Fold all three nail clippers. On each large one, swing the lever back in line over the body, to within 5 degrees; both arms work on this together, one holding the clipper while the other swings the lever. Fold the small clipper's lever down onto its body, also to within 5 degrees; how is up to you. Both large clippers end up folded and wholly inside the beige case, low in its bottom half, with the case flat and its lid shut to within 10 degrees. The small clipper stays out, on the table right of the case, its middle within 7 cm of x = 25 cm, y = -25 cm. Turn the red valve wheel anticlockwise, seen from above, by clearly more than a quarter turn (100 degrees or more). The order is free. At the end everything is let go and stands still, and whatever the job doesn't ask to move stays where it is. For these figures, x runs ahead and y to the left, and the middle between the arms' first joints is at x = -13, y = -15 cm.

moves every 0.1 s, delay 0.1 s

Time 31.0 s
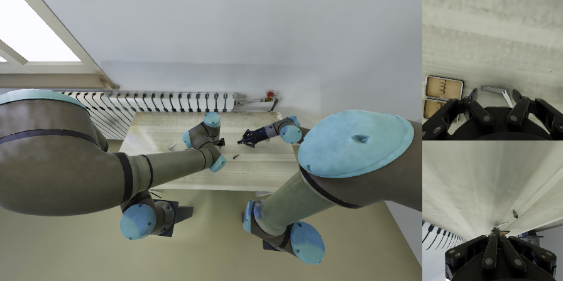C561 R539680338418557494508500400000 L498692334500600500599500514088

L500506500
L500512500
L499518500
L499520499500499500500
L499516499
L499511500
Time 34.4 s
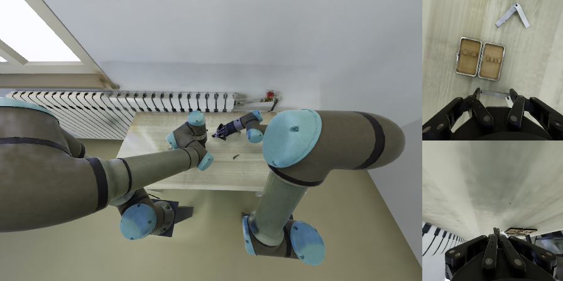C561 R497686356419558494508500400000 L481690335500600500480500598076

L500499500
hold
hold
hold
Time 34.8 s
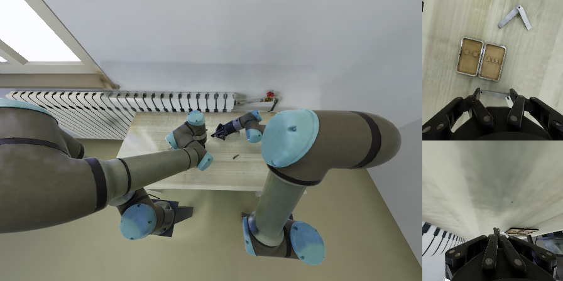C561 R496686356418557494508500400000 L481689335500600500479500598076

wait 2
R494500500
R489499500
R478499500
R473499501500501501500
R481500494
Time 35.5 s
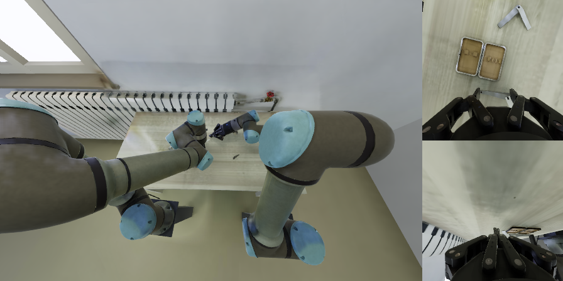C561 R490686356418557494508500400000 L481689335500600500479500598076

R495500487
R509501478
R515499475
R514499471
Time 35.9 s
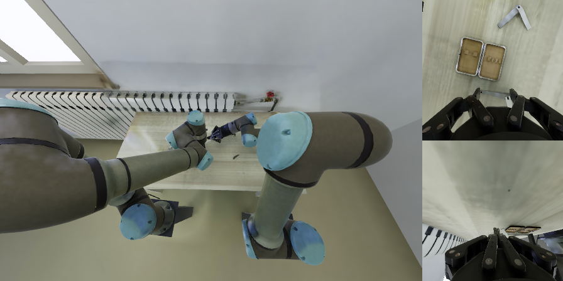C561 R491687349418557494507500400000 L481689334500600500479500598076

R510499468
R500498468
R495498468
R485497472
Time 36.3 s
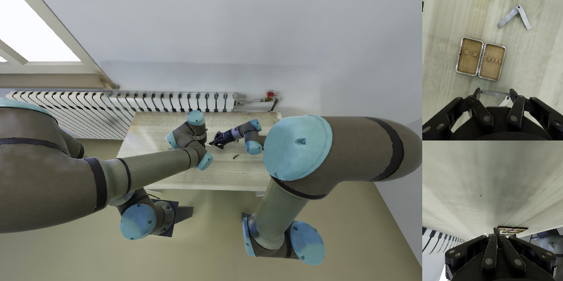C561 R492686338418557494507500400000 L481689334500600500479500598076

R480497474
R477496482
R479497486
R485497493
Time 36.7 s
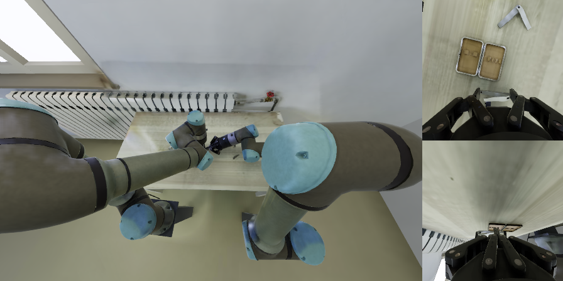C561 R485685331418557494507500400000 L481689334500600500479500598076

R491499495
R496500499
hold
hold
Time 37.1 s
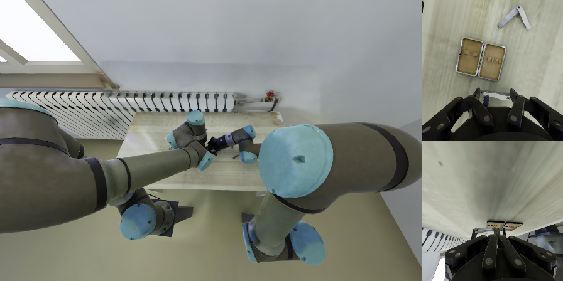C561 R483685330418557495507500400000 L480689335499600500479500598076

hold
hold
R508499500500497499500
R516498500500495499500
R536495504500489498500 L499500498500496499490
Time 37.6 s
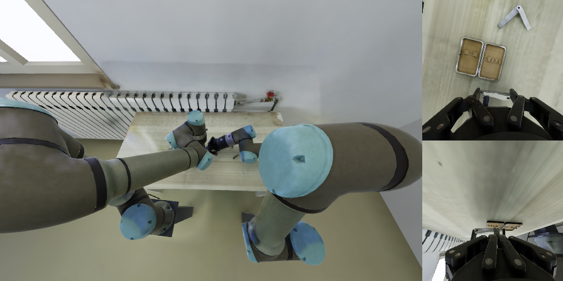C561 R487685330419557490511499401000 L481689335500600500479500598076

R549493507501485498500 L497500496500492499490
R561490512501481499500 L492501491500483500490
R562490513501480500500 L489502488500477500490
R561489515500481501500 L485502484500469500490
